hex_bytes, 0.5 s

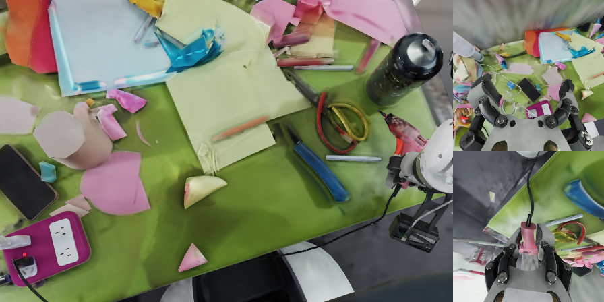R 319 813 104, 1 100 0, -93 0 36, 29. L -401 581 128, -3 58 81, 100 -1 5, 120. Camera 872, 0 98 19, 100 0 0

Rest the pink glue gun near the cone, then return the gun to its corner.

A76AB87D77FD7F9865FFF800800800800800800000
